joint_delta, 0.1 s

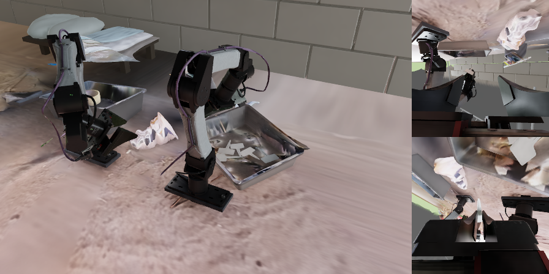R joints -4 78 67 -82 -28 22, 179 -149 211, -2 48 -88, -45 -79 -42, 12. L joints -136 77 49 -82 -44 68, 2 35 197, 65 -34 -68, 51 86 6, 87. Camera -699 -635 790, 73 39 -56, 47 -88 -1

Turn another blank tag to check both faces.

R445488457566589420488
